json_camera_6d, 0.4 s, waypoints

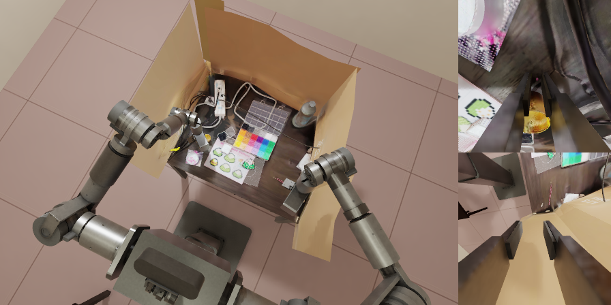R 221 142 972, 8 31 95, 58 -79 21, 25. L -140 -57 1450, -1 24 97, -42 -88 22, 11. Camera 1407, 0 -24 -97
{"right": {"position": [0.221, 0.142, 0.972], "rotation": [-0.813, -0.531, 0.241, 0.577, -0.790, 0.206], "gripper": 0.025}, "left": {"position": [-0.140, -0.057, 1.450], "rotation": [-0.907, 0.408, -0.108, -0.422, -0.880, 0.216], "gripper": 0.011}}

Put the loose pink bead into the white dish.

{"right": {"position": [0.221, 0.142, 0.968], "rotation": [-0.812, -0.532, 0.238, 0.578, -0.791, 0.202], "gripper": 0.026}, "left": {"position": [-0.140, -0.057, 1.450], "rotation": [-0.904, 0.415, -0.102, -0.427, -0.877, 0.218], "gripper": 0.001}}
